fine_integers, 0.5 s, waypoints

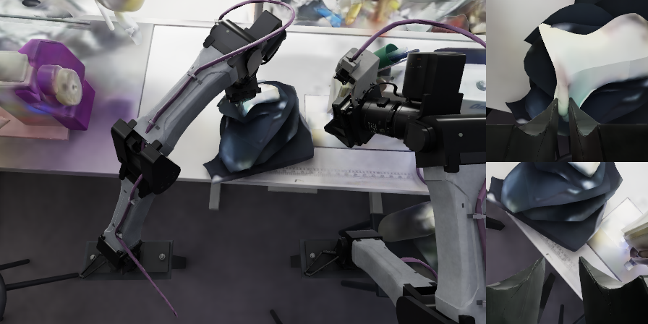R 246 -196 283, 53 55 -65, 71 -70 -1, 35. L 370 -5 168, 39 10 -92, 23 -97 0, 10. Camera -26 -10 818, 33 -1 -94, -1 -100 0
24629,-19580,28306,-23845,-9943,-10989,3491,37036,-528,16766,-30044,-3485,-6292,967

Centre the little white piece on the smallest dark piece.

24604,-19558,28329,-23835,-9944,-10991,3478,36009,-177,14123,-30218,-3630,-4749,0
